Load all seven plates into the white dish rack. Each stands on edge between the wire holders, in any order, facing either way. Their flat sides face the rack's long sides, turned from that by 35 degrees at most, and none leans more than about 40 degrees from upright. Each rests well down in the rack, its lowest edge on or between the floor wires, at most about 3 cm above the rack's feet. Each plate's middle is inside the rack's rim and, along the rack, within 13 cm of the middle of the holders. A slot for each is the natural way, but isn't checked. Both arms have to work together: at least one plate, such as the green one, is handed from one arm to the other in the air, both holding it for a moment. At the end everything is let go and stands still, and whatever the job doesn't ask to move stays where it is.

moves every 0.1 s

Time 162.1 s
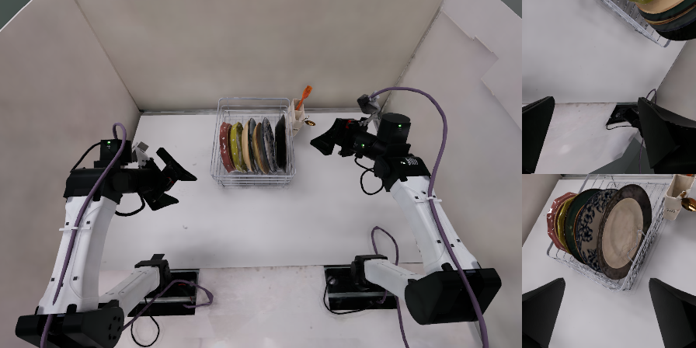C559 R542637363440533573578544544090 L443652329539578549566439544088

R505554484476501496500
R505553485476501496500
R505554486476501496500
R505554487476501496500
R505553487476501496500
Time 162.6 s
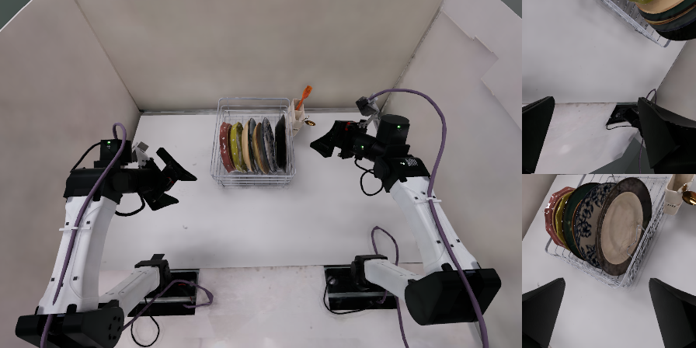C559 R542641363440536571578544543090 L443652329539578549566439544088

R505546488478501497500
R504534487482502498500
R503522487487502498500
R502513489491501499500
R502509491493501499500
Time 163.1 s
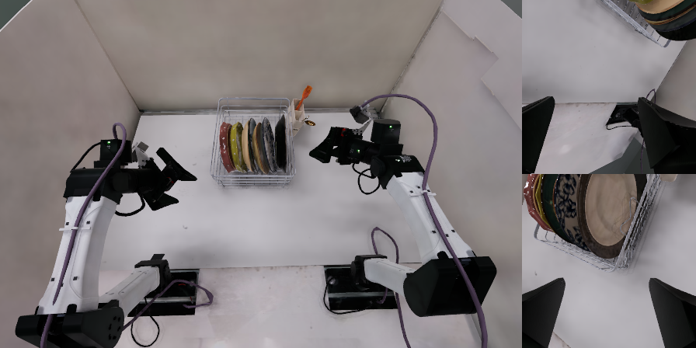C559 R543650361441548566580548536090 L443652329539578549566439544088

R501505493495501500500
R501502496
hold
R500497500
R499496501
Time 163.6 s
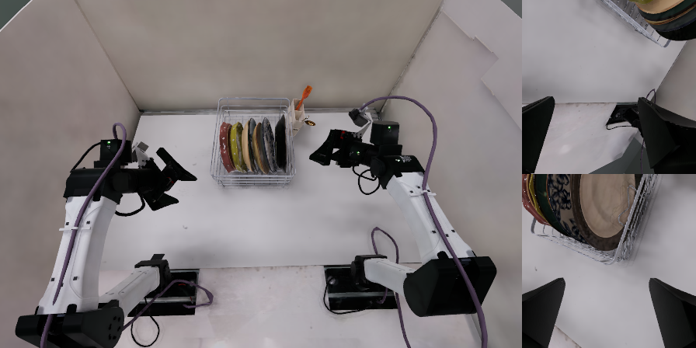C559 R543652359442551564580549533090 L443652329539578549566439544088

R499496501
R499496501
R499496501
R499496501
R499496501
R499496501
R500496501
R500496501
R500497502
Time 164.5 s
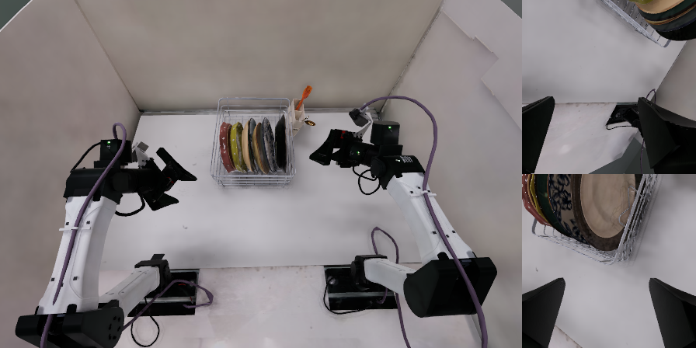C559 R543651359442551564580550533090 L443652329539578549566439544088

R499498502
R500498502
hold
hold
hold
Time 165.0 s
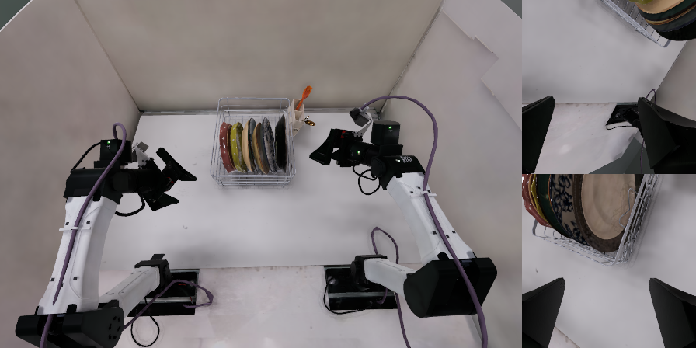C559 R543651359442550564580549534090 L443652329539578549566439544088

hold
hold
hold
hold
hold
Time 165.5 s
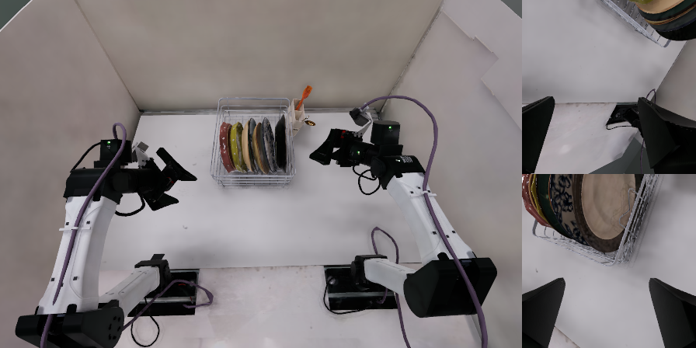C559 R543651359442550564580549534090 L443652329539578549566439544088

done
